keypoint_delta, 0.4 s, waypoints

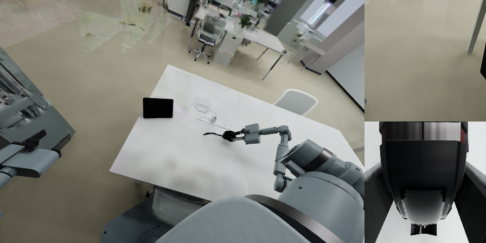R 610 718 445, -52 84 18, 34 0 94, 44. L -404 611 252, 7 40 92, 100 2 -8, 88. Base. Head -34 60. Camera 803, 22 80 57, 96 -27 0

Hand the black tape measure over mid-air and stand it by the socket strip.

R540505482500496519496496496 L500500500 B500500498 E500499
